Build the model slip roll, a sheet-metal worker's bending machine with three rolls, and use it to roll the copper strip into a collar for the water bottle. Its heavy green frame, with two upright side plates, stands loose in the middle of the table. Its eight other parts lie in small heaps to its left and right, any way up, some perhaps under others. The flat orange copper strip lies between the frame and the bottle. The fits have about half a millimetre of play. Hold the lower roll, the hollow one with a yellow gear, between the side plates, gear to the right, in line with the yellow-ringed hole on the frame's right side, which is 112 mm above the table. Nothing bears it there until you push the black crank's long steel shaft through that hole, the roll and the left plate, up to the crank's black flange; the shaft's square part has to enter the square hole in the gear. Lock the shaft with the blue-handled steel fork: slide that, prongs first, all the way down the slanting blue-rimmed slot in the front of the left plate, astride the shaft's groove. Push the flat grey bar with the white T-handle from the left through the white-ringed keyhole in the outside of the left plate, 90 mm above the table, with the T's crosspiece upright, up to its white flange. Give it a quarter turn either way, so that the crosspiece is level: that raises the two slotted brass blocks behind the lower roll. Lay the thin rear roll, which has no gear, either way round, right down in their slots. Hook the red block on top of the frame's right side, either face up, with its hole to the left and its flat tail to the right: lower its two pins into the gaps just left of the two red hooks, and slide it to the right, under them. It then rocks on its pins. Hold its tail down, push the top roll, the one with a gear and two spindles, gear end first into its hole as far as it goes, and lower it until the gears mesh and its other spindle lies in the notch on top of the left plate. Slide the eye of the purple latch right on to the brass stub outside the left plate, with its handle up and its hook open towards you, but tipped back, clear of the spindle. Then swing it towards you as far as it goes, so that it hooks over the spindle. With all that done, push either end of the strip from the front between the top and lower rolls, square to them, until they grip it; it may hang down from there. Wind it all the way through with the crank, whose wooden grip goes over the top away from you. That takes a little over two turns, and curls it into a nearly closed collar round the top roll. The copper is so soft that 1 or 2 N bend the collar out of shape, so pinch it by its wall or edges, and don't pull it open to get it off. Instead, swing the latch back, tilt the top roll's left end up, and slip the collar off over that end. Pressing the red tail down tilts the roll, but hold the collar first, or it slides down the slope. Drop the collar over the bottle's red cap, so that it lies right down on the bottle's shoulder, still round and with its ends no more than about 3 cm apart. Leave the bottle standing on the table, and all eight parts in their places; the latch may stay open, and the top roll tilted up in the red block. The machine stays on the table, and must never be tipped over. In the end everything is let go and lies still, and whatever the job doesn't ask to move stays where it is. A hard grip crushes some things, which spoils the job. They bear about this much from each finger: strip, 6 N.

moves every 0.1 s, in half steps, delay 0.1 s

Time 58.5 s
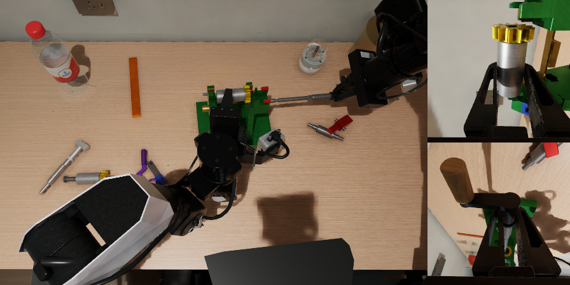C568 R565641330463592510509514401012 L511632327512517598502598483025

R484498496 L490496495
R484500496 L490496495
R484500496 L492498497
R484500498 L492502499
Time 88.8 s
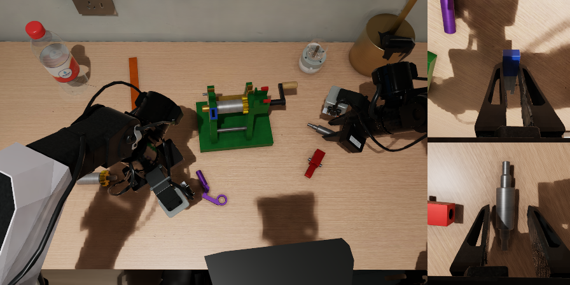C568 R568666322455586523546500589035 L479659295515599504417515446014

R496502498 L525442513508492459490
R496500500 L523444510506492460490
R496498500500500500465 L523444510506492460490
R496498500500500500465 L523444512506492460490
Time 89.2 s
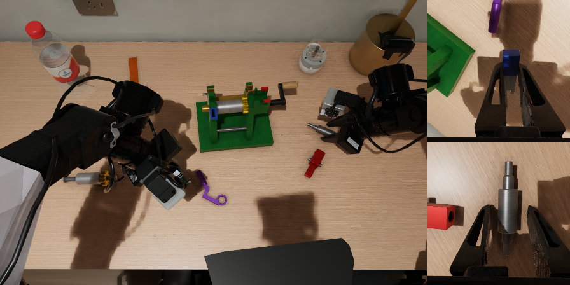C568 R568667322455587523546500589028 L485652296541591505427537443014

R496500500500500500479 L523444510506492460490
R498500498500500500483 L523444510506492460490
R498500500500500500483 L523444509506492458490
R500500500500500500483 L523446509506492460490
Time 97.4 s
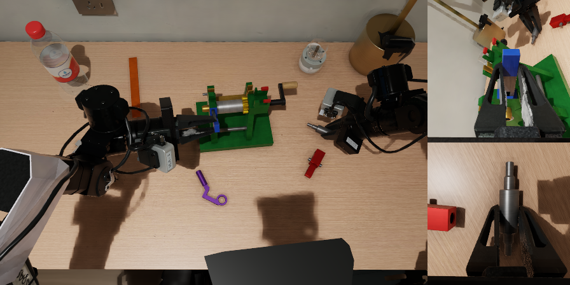C568 R567667322456587523546500589018 L505628310598509518505577437014

L496514516
L496514516
L497514514
L497514514
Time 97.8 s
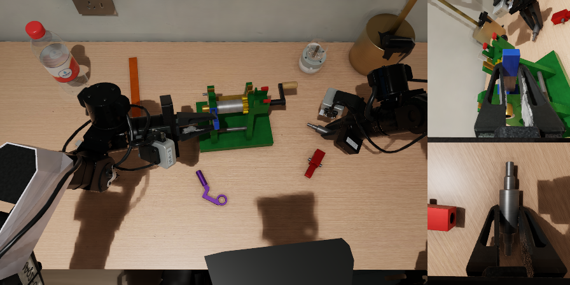C568 R567667322456587523546500589018 L505630312598509518505577436014

L495514513
L497512514
L496514516
L496516518
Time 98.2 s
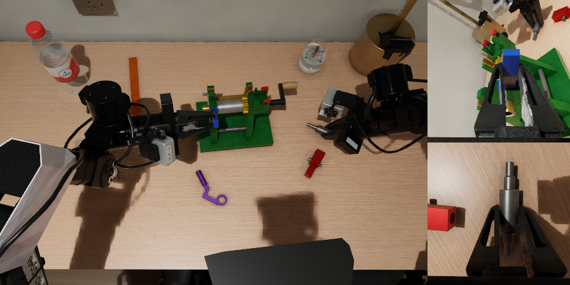C568 R567667322456587523546500589018 L505631313598508518505577437014

L496516516
L496516518
L496518520500494502490
L496518518500494502490
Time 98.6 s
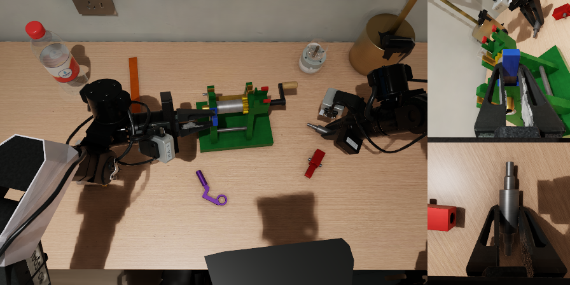C568 R567667322456587523546500589018 L504632315598508517505577437014

L497514514498494502490
L497512512498494502490
L497510512
L497510510
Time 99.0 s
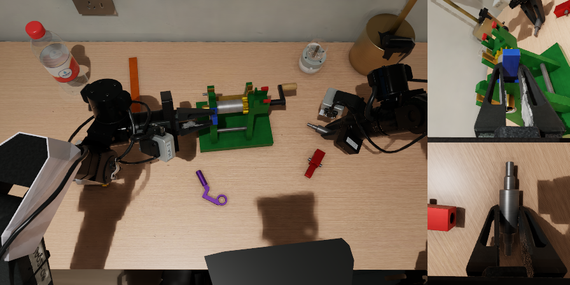C568 R567667322456587523546500589018 L504633316598508518505578437014

L497508510
L497508508
L497506506
L497506506
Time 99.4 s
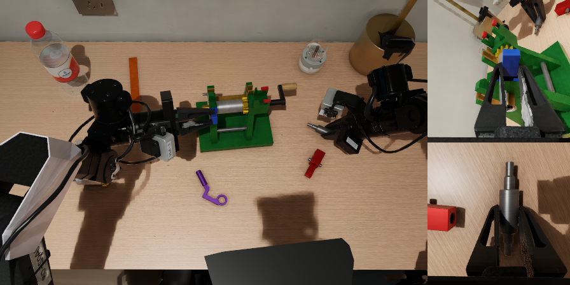C568 R567667322456587523546500589018 L504633316598508518505578437014

L497506506500498502514
L497506506500498502510
L497506506498498502507
L500498496
L500498496
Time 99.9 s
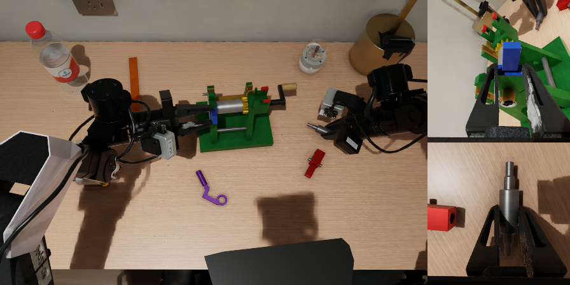C568 R567667322456587523546500589018 L504635317597509520506577436023

L502498496
L481494492
L459492486
L447492488496492504507
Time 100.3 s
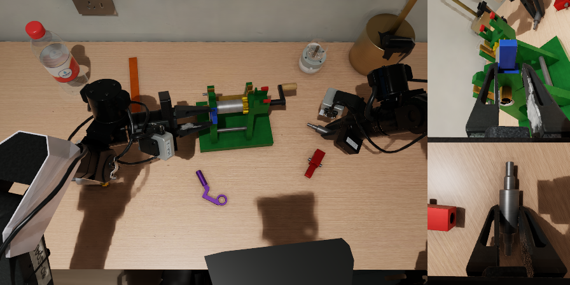C568 R567667322456587523546500589018 L502636317598510519505576436023

L449486493491482507507
L452482493489476513511
L455484491488474517508
L457484491488472517511
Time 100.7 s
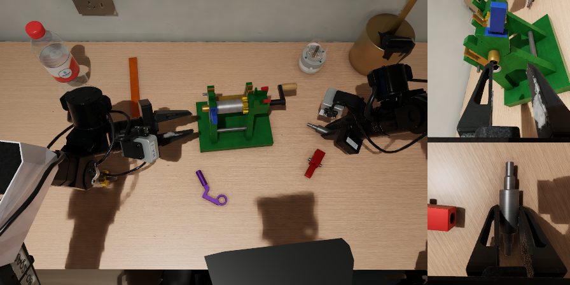C568 R567667322456587523546500589018 L492640316593520530508569428034

L458484494488472517508
L458484494486472517511
L460484494486472517508
L461484492486472517511
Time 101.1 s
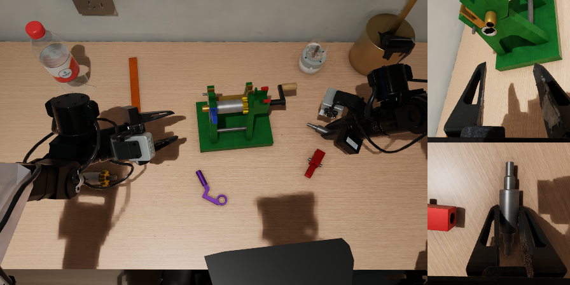C568 R567667322456587523546500589018 L484642316582538544514560422047

L463486492486472517507
L462486494486472517500
L462486496486472517500
L462484496488472517500
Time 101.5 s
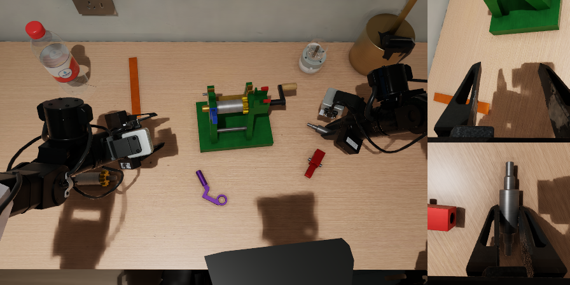C568 R567667322456587523546500589018 L476645315565555552523551417055

L462484496488474517500
L464486496486474517500
L464488498486472517500
L466488496488474517500
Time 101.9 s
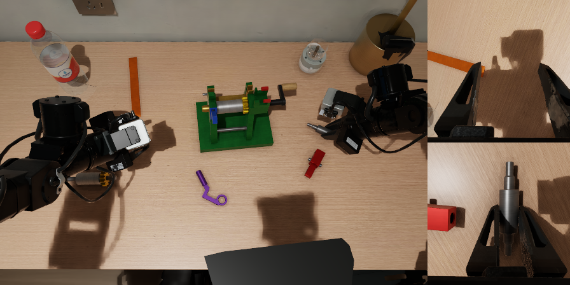C568 R567667322456587523546500589018 L467648314546570555534543416055

L468490497486474515500
L468490497486474515500
L468492499486474517500
L468496497484474516500
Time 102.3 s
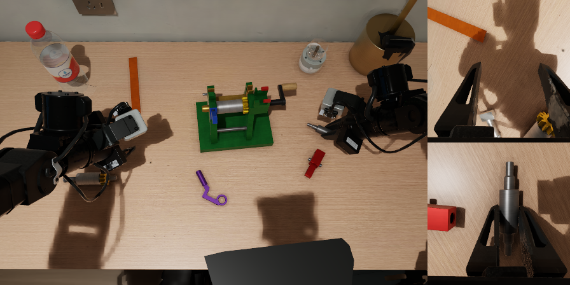C568 R567667322456587523546500589018 L458649314525582552546537419055

L468498499484474516500
L468506499482474518500
L468512499480474518500
L468514499478474516500
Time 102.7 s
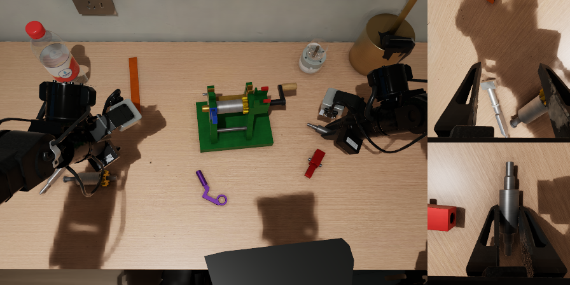C568 R567667322456587523546500589018 L449649313501590543558535426055

L468514499478472516500
L466516498480472518500
L466516498480474518500
L468518499478474518500
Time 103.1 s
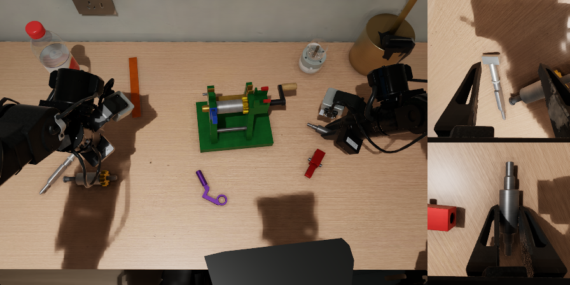C568 R567667322456587523546500589018 L442651312485594531568533434055

L470516499480476516500
L482514502487484511500
L484512500489486509500
L484510500489486507500
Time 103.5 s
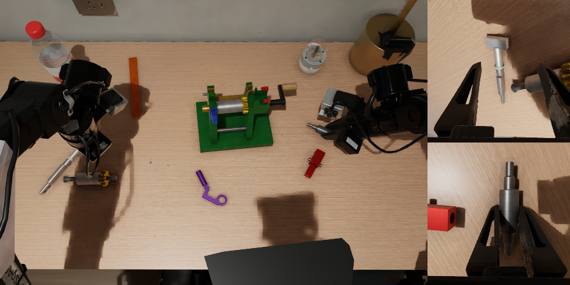C568 R567667322456587523546500589018 L436654311471594516574533441055

L484508500489488507500
L486508501491488507500
L492506501495492506500
L492506501495494506500
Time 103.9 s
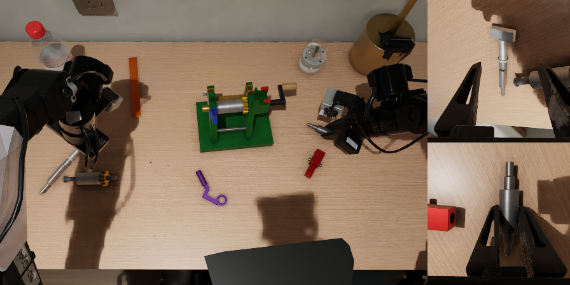C568 R567667322456587523546500589018 L434655311466594509577533445055

L488506499493490505500
L488504501493490505500
L494504501496494504500
L498504502
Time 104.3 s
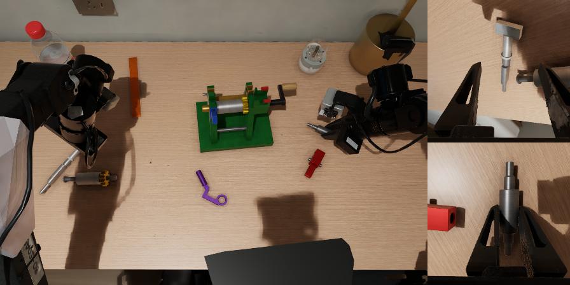C568 R567667322456587523546500589018 L431655311463593503578533448055

hold
hold
hold
hold
L496516504500500496464
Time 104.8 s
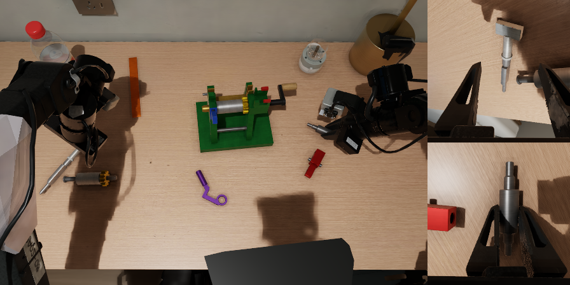C568 R567667322456587523546500589018 L431656311462593502579533448055

L489532505499502494464
L488532501497502494476
L490530499496500498494
L492526499
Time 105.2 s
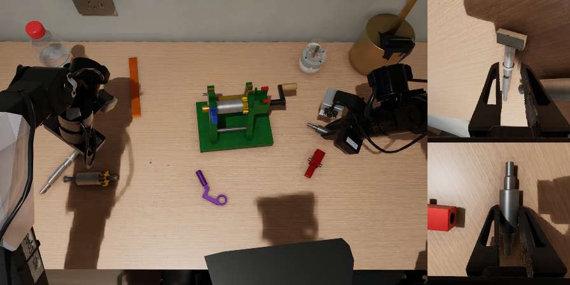C568 R567667322456587523546500589018 L429660312465593502579531447020

L494524499
L496518498
L496514500
L496514500
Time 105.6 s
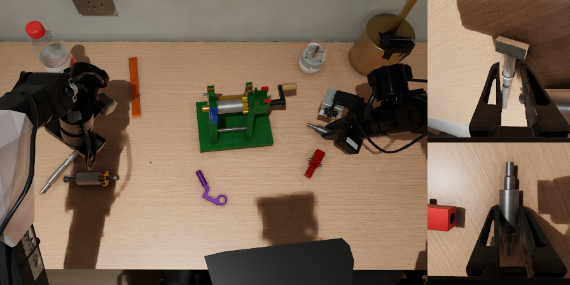C568 R567667322456587523546500589018 L428664312465593502579531447020

L494516499
L494518497
L496514498
L498508498
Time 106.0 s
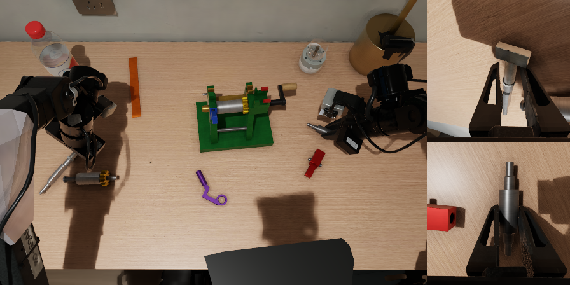C568 R567667322456587523546500589018 L427666312465593502579531447020

hold
hold
hold
L500502500498500498480
L500502500500500498480
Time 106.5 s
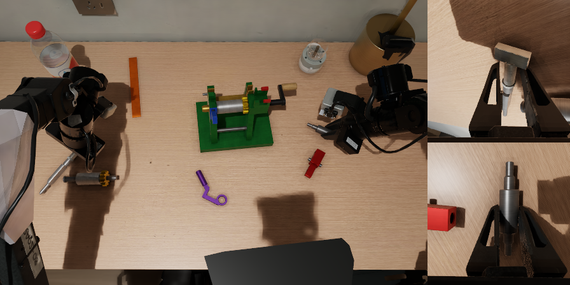C568 R567667322456587523546500589018 L427667312465594501579531447016

L500502500500500498489
L502502500500500498489
L502500500500500498489
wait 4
R500476500 L502478500
R498454502 L502456502
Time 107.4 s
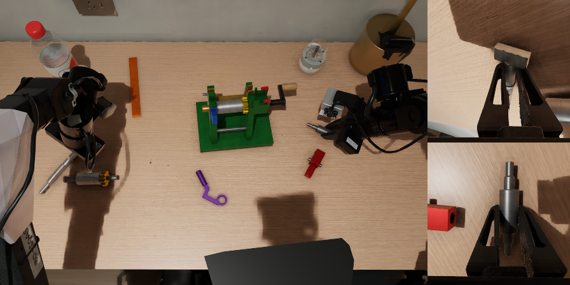C568 R567666321456587521546501589018 L427667311466594500579529447012

R485430512510492501490 L507442507509492495490
R471420525516484500490 L515440512515484488490
R461422522518480498490 L517444510516482484490
R460424520518480498490 L513446509516482484490
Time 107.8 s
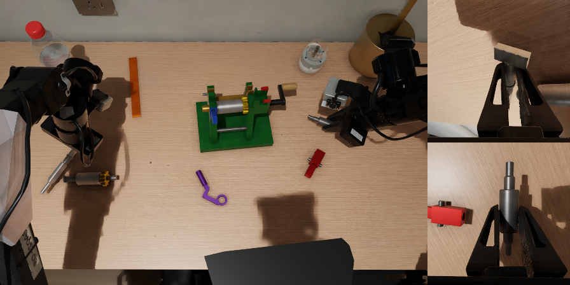C568 R564656323455586523540497591018 L429661312471596500584526453012

R458424516518478498490 L511450507516482486490
R472448513512486499490 L507460507511488491490
R467452511514484499490 L509460507513486489490
R461448510516478498490 L515458508516480484490
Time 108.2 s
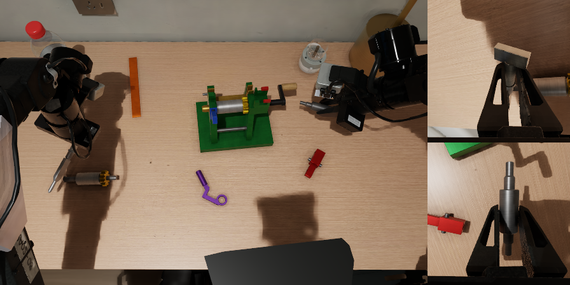C568 R558644326454585525528487595018 L432655313481598504592519465012

R455444511518478498490 L513456505516482484490
R451444511520476498490 L513450507518480484490
R443448506523472496490 L517446508518476480490
R457462506516480500490 L511454507516484486490
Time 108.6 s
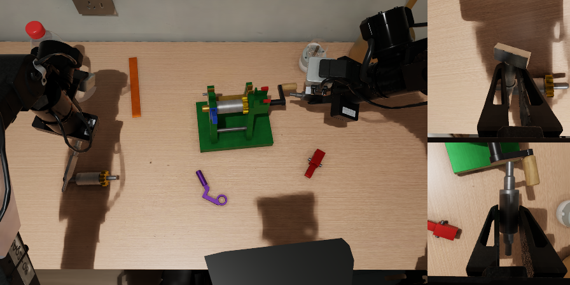C568 R549633327451583528511473596018 L436651314493599509598509481012

R456470501518480500490 L511454507516482486490
R452474497522474498490 L517454508518474480490
R449476493520474498490 L521450510523472476490
R458480496516480500490 L521448508523472476490
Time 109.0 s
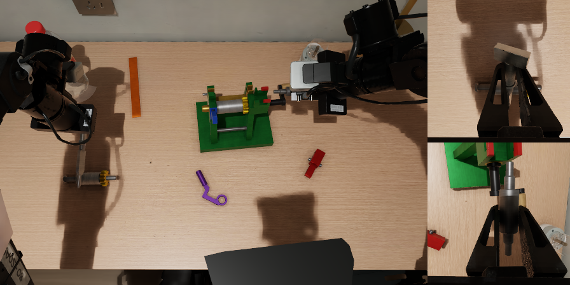C568 R540629327448580530495463593018 L439646316504598517600496497012

R478486500510490501490 L521450506521472476490
R490492501 L521452506523472476490
R496494502 L519458506523472476490
R498496502 L520458504521472476490
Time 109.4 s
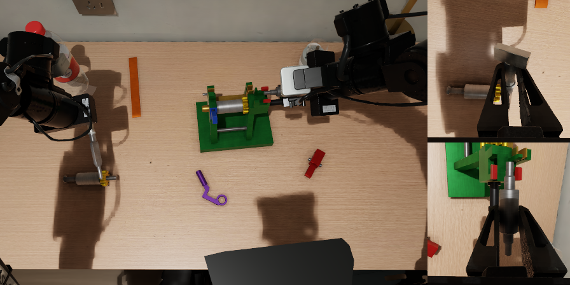C568 R537628326447579530491459591018 L443641318516594530596479517012

R498496502 L522460504521472476490
R498496502 L522464504523474476490
L524468503523474476490
L524470503523472476490
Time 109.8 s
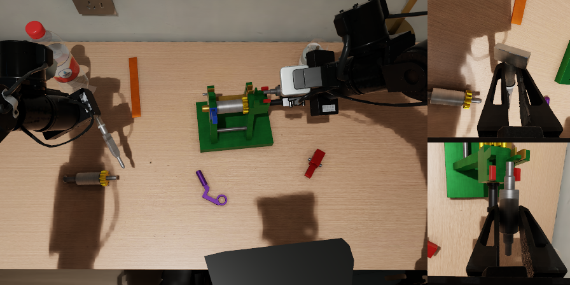C568 R537628327447579531491459591018 L447639320523588542587463531012

L524472503523474476490
L528474503521474476490
L526480503521474476490
L528482503523474476490
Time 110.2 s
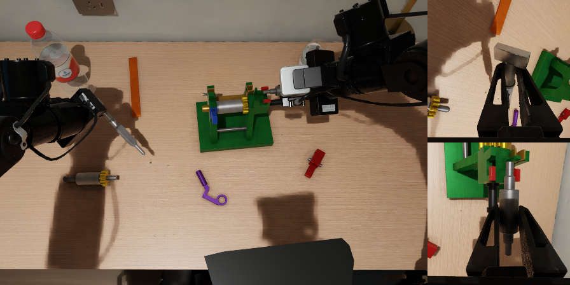C568 R537628327446579531491459591018 L451638322527578557571445543012

L526488503521474476490
L528490503521476476490
L526494503521474476490
L528496503521474476490
